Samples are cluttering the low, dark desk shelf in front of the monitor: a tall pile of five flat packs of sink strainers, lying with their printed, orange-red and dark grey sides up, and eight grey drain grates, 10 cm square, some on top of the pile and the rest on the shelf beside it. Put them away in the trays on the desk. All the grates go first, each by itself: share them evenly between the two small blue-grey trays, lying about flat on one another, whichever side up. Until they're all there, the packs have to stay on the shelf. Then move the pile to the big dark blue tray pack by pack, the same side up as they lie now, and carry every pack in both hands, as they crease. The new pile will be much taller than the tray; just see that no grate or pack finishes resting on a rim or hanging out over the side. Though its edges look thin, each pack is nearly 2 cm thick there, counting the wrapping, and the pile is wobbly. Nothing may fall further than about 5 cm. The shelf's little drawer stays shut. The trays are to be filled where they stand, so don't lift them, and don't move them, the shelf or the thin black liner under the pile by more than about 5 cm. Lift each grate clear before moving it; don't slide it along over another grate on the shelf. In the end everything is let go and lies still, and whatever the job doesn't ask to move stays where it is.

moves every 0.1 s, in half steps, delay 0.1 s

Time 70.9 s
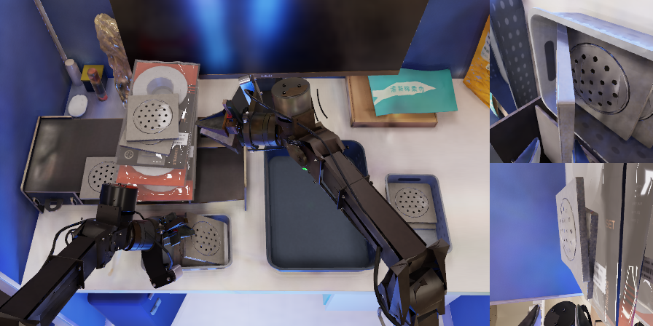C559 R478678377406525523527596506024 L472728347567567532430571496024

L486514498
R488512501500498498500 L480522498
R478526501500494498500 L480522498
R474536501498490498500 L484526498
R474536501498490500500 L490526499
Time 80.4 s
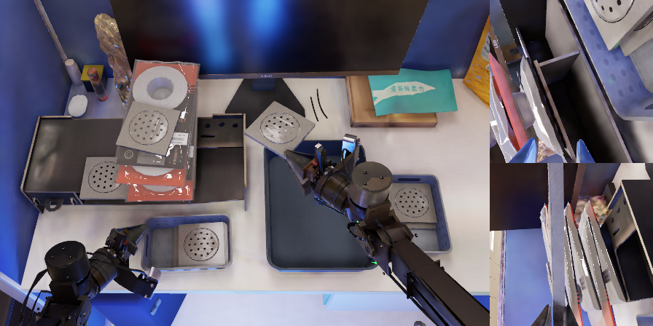C559 R521689368436518575513598486010 L447719346543535583464591481029

R565538493492528497491 L477486511514472487500
R565538493492528497491 L477488509512472487500
R567540492492528497491 L477490509512472487500
R565540493492526499491 L477490509512472487500
R567542492492526499491 L477488509512472487500
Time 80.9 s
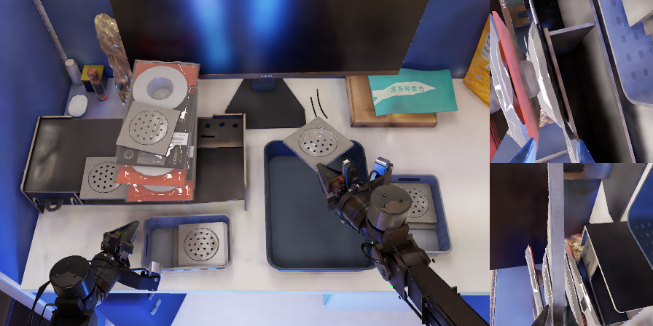C559 R537697366455524586512597479010 L444718348529525592476595482029

R567540492492528497491 L477486509514472487500
R565538491492528497491 L475488507514472487500
R567540492490528497491 L475488507514472487500
R570544490490528497491 L475486507514470487500
R568544490490528497491 L475486505512472487500
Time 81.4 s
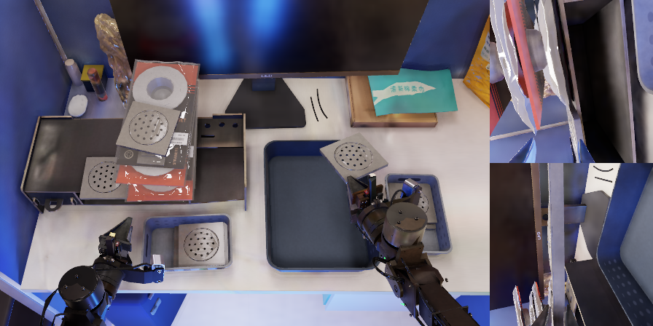C559 R553705363476530592509595472010 L441716349514515598486598487029

R568544490490528497491 L473488503512472487500
R570542490490528497491 L473488503514470485500
R568542490490528497491 L473488503514470485500
R568542488490528497491 L473488503512474487500
R564540487492526497491 L478490501509478489500
